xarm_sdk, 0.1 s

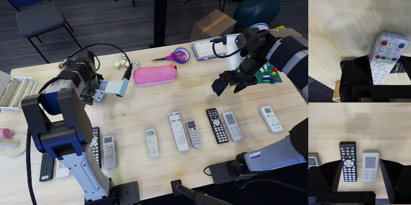R 301 -283 128, -1 0 -100, 1 -100 0, 74. L 460 305 24, 17 24 -96, -91 41 -6, 68. Camera 71 74 661, 40 -8 -91, -19 -98 0
right.set_servo_cartesian([301.5, -283.1, 127.6, -179.7, 0.7, 0.6])
right.set_gripper_position(652)
left.set_servo_cartesian([460.0, 304.7, 24.1, -176.3, 16.8, -113.0])
left.set_gripper_position(594)

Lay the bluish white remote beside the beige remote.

right.set_gripper_position(655)
left.set_gripper_position(222)
